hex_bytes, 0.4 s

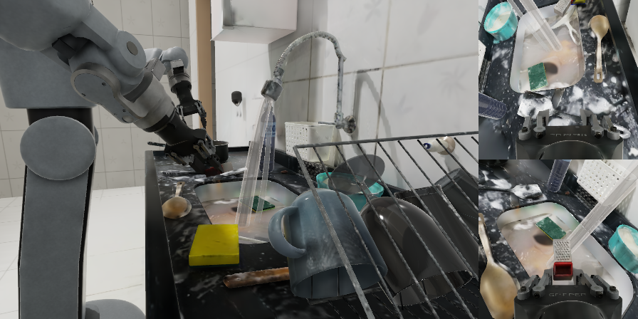R -55 146 586, 47 68 57, 88 -32 -34, 31. L -140 105 941, 34 83 -44, -93 24 -27, 53. Camera 245, 0 20 98, 100 0 0

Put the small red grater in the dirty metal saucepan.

9686A186E91C8835FEFFFA7E8A194485487D8DC790
